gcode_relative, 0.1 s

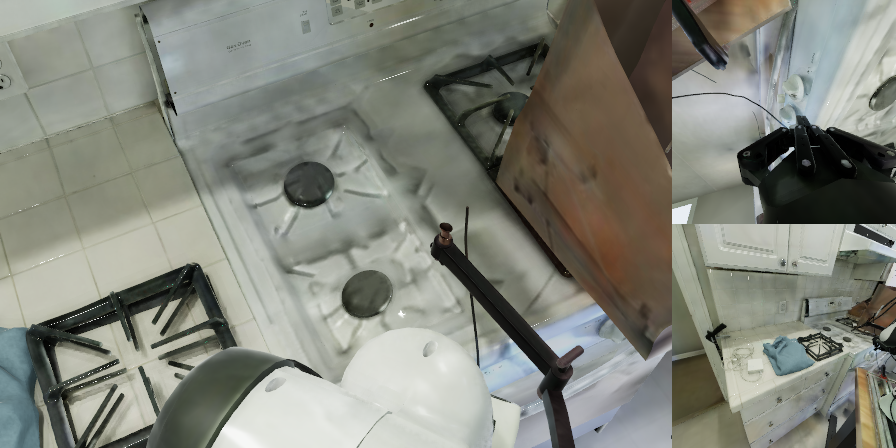R 416 49 20, 45 7 -89, 40 87 27, 0. Camera 19 -39 1013, 46 31 -83, 56 -83 0

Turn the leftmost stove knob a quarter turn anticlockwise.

G91 G1 X0.3 Y0.0 Z-1.9
